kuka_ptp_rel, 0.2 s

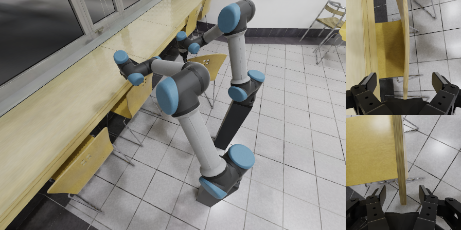R joints -206 -62 107 -140 -108 125, 560 -505 51, -7 -31 -95, -48 84 -24, 52. L joints -206 -47 70 -131 -103 69, 774 7 151, 19 -34 -92, -97 9 -23, 85. Camera 171 672 887, 24 -55 -80, -92 -40 0

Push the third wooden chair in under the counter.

R: PTP_REL {A1 -0.26, A2 0.25, A3 0.29, A4 -0.70, A5 0.29, A6 -0.19}
R: GRIP(23.3)
L: GRIP(84.7)
